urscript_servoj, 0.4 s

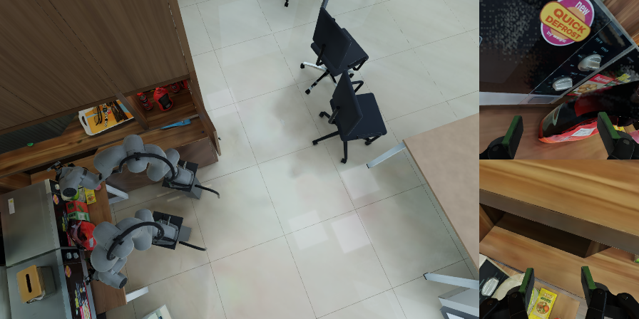R joints -27 -1 55 -119 -64 128 101, 620 -49 386, 67 -46 -58, -56 -83 1, 62. L joints 18 -2 49 -156 -96 117 111, 350 519 186, 93 -10 -34, 16 -73 66, 91. Camera -619 173 2121, 6 -29 -95, -98 -21 0
servoj([-0.4642, -0.0240, 0.9610, -2.0757, -1.1137, 2.2297, 1.7693]) # right
rq_move(80) # right
servoj([0.3185, -0.0308, 0.8533, -2.7303, -1.6779, 2.0347, 1.9366]) # left
rq_move(0) # left

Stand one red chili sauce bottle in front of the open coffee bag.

servoj([-0.4806, -0.1925, 0.8091, -1.9632, -0.7848, 2.2948, 1.3623]) # right
rq_move(79) # right
